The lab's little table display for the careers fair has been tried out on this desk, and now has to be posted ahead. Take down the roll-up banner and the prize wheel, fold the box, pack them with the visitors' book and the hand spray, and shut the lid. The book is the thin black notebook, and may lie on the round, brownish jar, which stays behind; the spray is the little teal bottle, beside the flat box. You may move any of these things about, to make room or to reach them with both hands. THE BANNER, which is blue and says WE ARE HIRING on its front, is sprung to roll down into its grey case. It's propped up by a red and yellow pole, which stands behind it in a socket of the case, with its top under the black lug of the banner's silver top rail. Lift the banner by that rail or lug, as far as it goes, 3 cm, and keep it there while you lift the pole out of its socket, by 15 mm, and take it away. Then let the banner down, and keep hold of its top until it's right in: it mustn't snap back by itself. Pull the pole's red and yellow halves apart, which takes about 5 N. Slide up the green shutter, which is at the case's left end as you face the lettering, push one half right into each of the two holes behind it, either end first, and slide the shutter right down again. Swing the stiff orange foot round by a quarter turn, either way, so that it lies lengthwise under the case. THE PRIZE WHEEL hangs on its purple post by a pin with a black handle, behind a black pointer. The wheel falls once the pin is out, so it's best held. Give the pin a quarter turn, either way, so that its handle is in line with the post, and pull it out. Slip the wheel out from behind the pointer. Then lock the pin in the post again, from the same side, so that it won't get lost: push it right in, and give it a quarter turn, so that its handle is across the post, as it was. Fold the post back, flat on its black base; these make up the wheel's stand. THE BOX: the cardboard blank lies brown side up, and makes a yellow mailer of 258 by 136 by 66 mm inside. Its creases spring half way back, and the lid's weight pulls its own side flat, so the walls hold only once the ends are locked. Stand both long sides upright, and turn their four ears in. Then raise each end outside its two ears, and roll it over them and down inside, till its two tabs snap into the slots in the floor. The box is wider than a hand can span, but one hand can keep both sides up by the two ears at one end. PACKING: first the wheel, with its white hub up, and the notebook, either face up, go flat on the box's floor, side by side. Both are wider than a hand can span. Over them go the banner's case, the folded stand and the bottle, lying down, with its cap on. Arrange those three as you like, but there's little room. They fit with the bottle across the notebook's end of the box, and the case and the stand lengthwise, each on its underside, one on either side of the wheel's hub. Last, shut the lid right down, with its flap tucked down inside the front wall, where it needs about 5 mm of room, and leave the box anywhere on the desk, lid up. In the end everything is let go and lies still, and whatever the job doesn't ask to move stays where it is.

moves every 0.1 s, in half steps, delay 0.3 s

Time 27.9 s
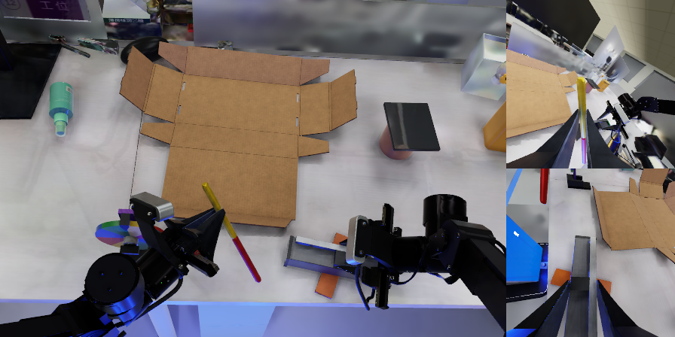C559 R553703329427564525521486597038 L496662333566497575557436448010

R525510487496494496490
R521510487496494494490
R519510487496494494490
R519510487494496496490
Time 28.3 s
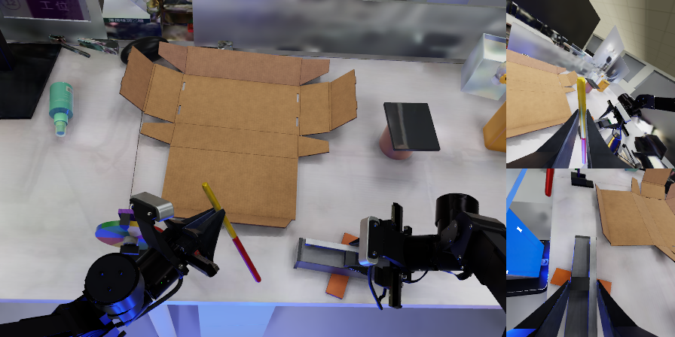C559 R558703329426564522517485597038 L496662333566497575557436448010

R521510487494496496490
R517510487494496496490
R509510486494496496490
R503510486494496496490
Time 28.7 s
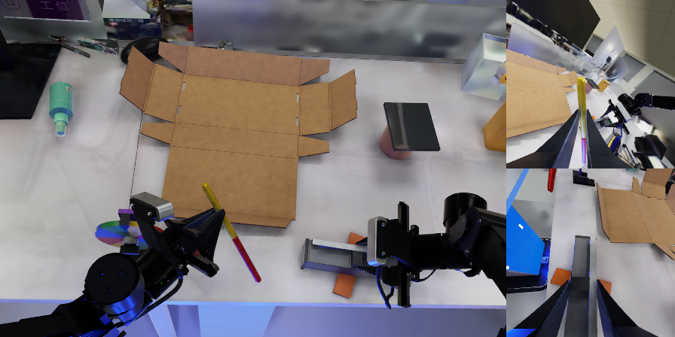C559 R561703329426564521515485598038 L496662333566497575557436448010

R503510486494498496490
R503510486494498496490
R503508488494498496490
R503508490496500496490
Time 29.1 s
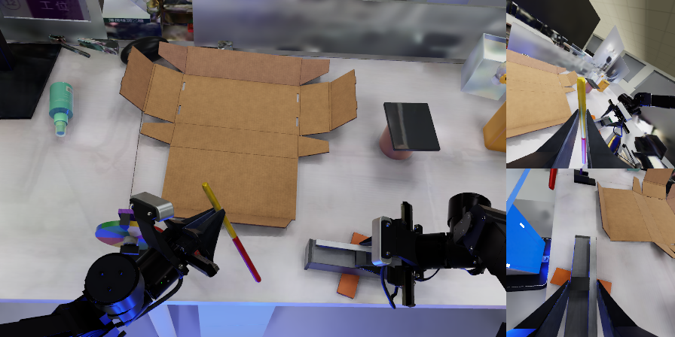C559 R562703330426564520514485598038 L496662333566497575557436448010

R502506492
R502506494
R502502496
hold
